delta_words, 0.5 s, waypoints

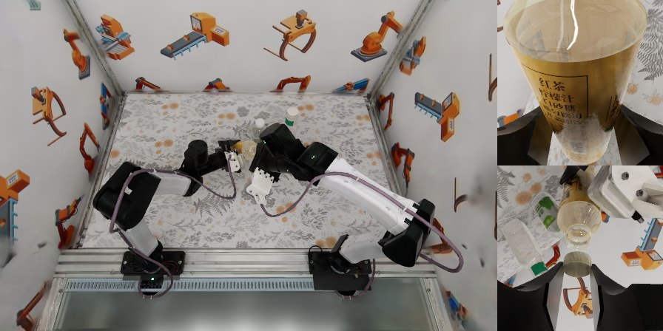R 51 688 446, -44 76 48, -79 -58 20, 29. L -20 820 532, 85 15 50, 31 64 -71, 61. Camera 945, 1 87 50, 100 -1 0

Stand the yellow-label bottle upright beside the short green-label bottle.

R left 6 down 9 away 6 tipaway 0 close 6 L right 0 close 3
